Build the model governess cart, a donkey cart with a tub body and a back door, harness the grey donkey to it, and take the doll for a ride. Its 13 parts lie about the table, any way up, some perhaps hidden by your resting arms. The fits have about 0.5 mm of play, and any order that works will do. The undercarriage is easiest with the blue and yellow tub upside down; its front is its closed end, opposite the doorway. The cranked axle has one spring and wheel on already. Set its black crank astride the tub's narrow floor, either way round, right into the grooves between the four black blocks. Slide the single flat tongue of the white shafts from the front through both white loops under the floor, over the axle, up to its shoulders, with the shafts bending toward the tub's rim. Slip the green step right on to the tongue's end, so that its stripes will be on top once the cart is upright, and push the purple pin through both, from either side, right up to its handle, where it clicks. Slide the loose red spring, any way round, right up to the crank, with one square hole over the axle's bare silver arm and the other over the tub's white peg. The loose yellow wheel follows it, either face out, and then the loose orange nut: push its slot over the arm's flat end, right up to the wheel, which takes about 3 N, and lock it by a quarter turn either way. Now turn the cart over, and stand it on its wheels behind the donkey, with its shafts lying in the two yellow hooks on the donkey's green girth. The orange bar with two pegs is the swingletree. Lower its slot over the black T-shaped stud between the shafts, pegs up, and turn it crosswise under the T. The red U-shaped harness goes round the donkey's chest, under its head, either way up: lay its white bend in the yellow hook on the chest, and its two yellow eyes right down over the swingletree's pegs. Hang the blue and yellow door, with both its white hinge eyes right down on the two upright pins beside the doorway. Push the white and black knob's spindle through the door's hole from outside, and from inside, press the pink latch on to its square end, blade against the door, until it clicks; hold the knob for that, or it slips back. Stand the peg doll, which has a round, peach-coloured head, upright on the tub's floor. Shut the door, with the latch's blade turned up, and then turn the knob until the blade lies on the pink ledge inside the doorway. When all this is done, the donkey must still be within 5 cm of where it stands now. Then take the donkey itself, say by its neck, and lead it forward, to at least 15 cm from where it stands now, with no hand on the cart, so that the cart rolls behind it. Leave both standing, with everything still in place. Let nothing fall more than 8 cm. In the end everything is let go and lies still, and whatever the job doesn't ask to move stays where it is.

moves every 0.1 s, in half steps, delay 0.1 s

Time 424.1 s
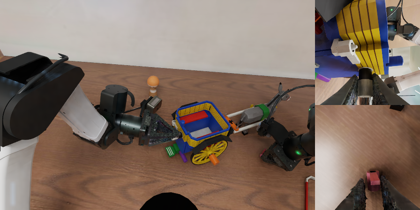C545 R587639332478593530578498562017 L518616334598511483507403477016

R502496504
R502496504
R500496504
R500496504
R500496504
R500496504
R500496504
R500496504
R500496504
R502496502
R502496502
R502496502
hold
R502496502
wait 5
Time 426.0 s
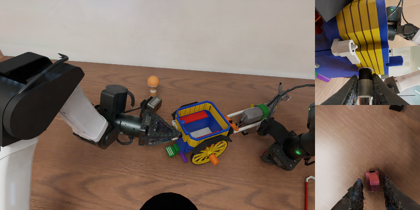C545 R587639332478593531578498563023 L518616334598511483507403477016

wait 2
R500504502498498502500
R500508502
R498510502496496504500
R496516500495496507500
R496516498495496507500
